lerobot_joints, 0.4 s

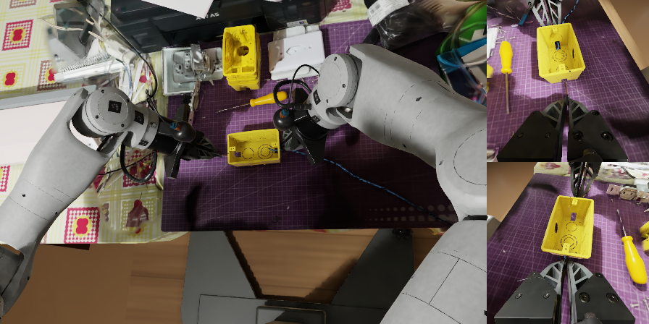R joints -8 -57 -34 -71 46 -7 47, 413 -63 16, -15 55 -82, 97 26 0, 2. L joints 61 -54 -48 -82 6 16 -72, 398 76 13, -4 -58 -82, -100 7 0, 3. Camera 152 -203 860, 25 24 -94, 7 -97 -23
{"right_j1.pos": -7.8, "right_j2.pos": -56.8, "right_j3.pos": -34.2, "right_j4.pos": -70.9, "right_j5.pos": 46.0, "right_j6.pos": -7.0, "right_j7.pos": 46.8, "right_grip.pos": 3, "left_j1.pos": 61.3, "left_j2.pos": -54.5, "left_j3.pos": -47.9, "left_j4.pos": -81.7, "left_j5.pos": 6.2, "left_j6.pos": 15.7, "left_j7.pos": -71.8, "left_grip.pos": 3}

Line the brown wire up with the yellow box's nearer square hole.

{"right_j1.pos": -7.8, "right_j2.pos": -56.8, "right_j3.pos": -34.2, "right_j4.pos": -70.9, "right_j5.pos": 46.0, "right_j6.pos": -7.0, "right_j7.pos": 46.8, "right_grip.pos": 0, "left_j1.pos": 59.8, "left_j2.pos": -55.6, "left_j3.pos": -45.7, "left_j4.pos": -81.8, "left_j5.pos": 5.6, "left_j6.pos": 17.6, "left_j7.pos": -70.7, "left_grip.pos": 0}
